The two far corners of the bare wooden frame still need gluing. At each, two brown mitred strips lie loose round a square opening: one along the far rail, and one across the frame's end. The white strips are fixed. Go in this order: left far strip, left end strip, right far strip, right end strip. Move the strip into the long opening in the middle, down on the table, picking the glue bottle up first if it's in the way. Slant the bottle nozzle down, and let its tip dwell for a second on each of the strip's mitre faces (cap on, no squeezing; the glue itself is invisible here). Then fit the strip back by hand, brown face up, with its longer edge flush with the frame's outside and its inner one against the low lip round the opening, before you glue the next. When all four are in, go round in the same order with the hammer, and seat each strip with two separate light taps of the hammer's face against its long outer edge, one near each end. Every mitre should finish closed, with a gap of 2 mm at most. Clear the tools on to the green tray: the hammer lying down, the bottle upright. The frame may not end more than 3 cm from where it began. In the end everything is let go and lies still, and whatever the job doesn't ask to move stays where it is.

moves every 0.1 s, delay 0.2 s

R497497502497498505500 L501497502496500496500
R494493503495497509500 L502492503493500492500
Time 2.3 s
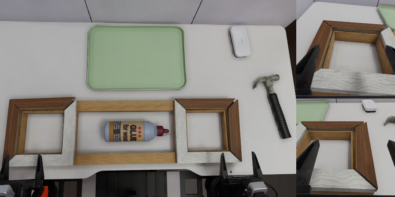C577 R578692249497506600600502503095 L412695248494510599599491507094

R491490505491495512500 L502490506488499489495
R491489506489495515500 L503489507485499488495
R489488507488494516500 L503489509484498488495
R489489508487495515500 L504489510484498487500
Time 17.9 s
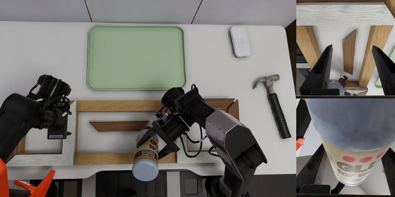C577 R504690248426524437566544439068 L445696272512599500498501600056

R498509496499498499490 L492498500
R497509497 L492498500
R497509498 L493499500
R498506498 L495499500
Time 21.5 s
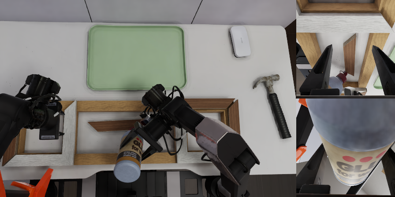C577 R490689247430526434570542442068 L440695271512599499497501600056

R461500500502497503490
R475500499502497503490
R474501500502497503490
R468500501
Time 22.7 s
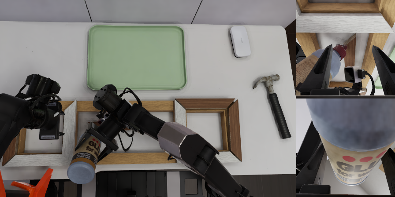C577 R458690246434523428573544447068 L440695271512599499497501600056

R500511503
R500508503
R500501502
R503498503
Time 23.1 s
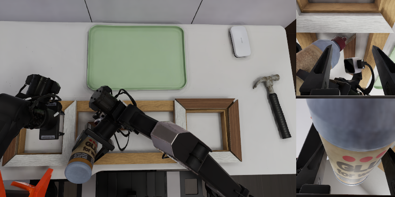C577 R455694246435522427573543448068 L440695271512599499497501600056

R505497504
R507496505
R507496506
R505496505
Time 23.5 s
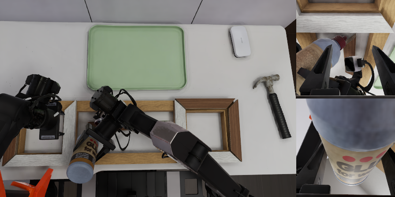C577 R456695246436521426573545449068 L440695271512599499497501600056

R502497504
R501497503
R501496503
R501497503
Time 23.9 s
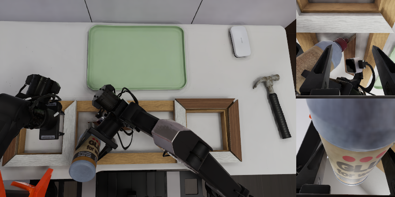C577 R458695247436521427573545449068 L440695271512599499497501600056

R501497503
R501497502
R500497501
R500497500
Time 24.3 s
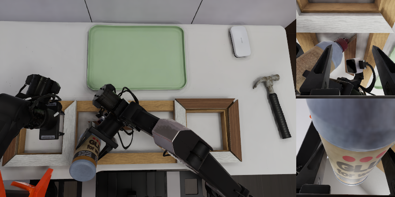C577 R458695247435521427573545448068 L440695271512599499497501600056

R500498500
hold
hold
hold
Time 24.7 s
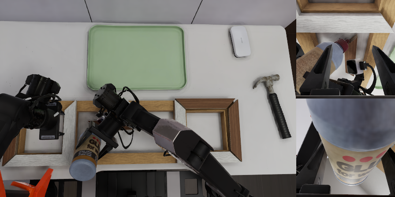C577 R458695248435521427573545448068 L440695271512599499497501600056

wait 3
R498487497
R495475493500501499490
R510474500502504500490
R525479505503506501490
R530486509502507499490
R532490514502508499490
